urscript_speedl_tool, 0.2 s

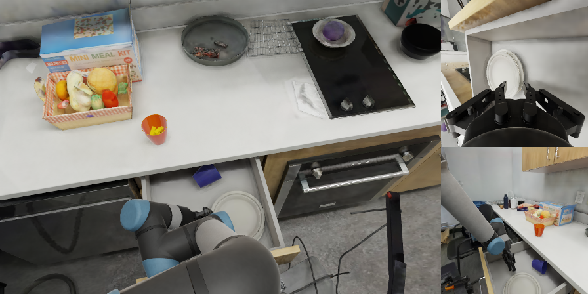R -43 977 310, 57 80 18, -76 60 -25, 40. Camera 891, 0 86 51, 100 0 0

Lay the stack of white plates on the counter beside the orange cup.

speedl(in_tool([-0.003, -0.001, -0.004, 0.02, -0.02, 0.00]), a=5)
rq_move(134)
